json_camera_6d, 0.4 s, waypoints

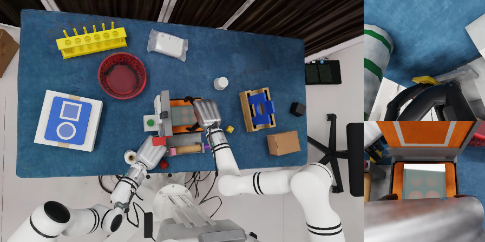R 22 -21 886, -70 9 71, -9 -100 4, 92, tips -16 76 138, -27 154 147, -26 72 85, -38 80 64, -56 81 57. L -106 127 924, 15 37 91, 62 -76 21, 0, tips 18 100 101, 46 110 131, 41 79 83, 54 82 67, 68 86 54. Camera 949, 25 -6 -97
{"right": {"position": [0.022, -0.021, 0.886], "rotation": [-0.707, 0.040, -0.706, -0.092, -0.995, 0.037], "gripper": 0.092, "thumb": [-0.016, 0.076, 0.138], "index": [-0.027, 0.154, 0.147], "middle": [-0.026, 0.072, 0.085], "ring": [-0.038, 0.080, 0.064], "little": [-0.056, 0.081, 0.057]}, "left": {"position": [-0.106, 0.127, 0.924], "rotation": [-0.773, -0.532, 0.346, 0.616, -0.760, 0.209], "gripper": 0.000, "thumb": [0.018, 0.100, 0.101], "index": [0.046, 0.110, 0.131], "middle": [0.041, 0.079, 0.083], "ring": [0.054, 0.082, 0.067], "little": [0.068, 0.086, 0.054]}}

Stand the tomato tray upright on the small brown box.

{"right": {"position": [0.019, -0.021, 0.893], "rotation": [-0.707, 0.040, -0.706, -0.093, -0.995, 0.037], "gripper": 0.053, "thumb": [-0.014, 0.086, 0.132], "index": [-0.028, 0.142, 0.148], "middle": [-0.026, 0.072, 0.085], "ring": [-0.038, 0.080, 0.064], "little": [-0.056, 0.081, 0.057]}, "left": {"position": [-0.107, 0.128, 0.925], "rotation": [-0.776, -0.527, 0.347, 0.613, -0.760, 0.215], "gripper": 0.000, "thumb": [0.018, 0.100, 0.101], "index": [0.046, 0.109, 0.131], "middle": [0.041, 0.079, 0.083], "ring": [0.054, 0.082, 0.067], "little": [0.068, 0.086, 0.054]}}
